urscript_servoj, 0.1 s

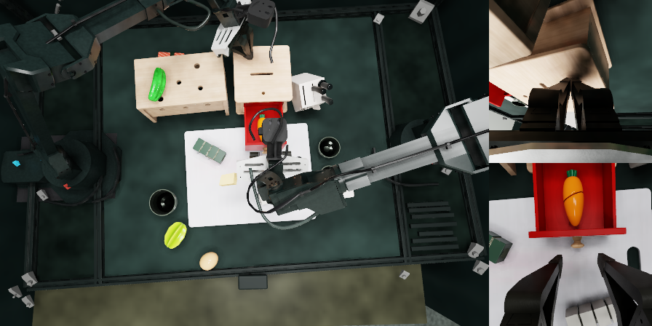R joints 14 21 -1 -28 83 113, -17 -44 98, 51 -1 -86, -3 -100 -1, 39. L joints 41 31 -16 -35 71 73, 243 -15 109, -33 -44 -83, 89 -43 -13, 0. Camera -120 19 734, 14 -1 -99, -6 -100 0
servoj([0.2375, 0.3583, -0.0132, -0.4829, 1.4495, 1.9758]) # right
rq_move(75) # right
servoj([0.7125, 0.5357, -0.2876, -0.6132, 1.2409, 1.2751]) # left
rq_move(255) # left

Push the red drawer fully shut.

servoj([0.2433, 0.4117, 0.0529, -0.5480, 1.3768, 2.0372]) # right
rq_move(80) # right
servoj([0.7096, 0.5499, -0.2775, -0.6031, 1.2403, 1.2715]) # left
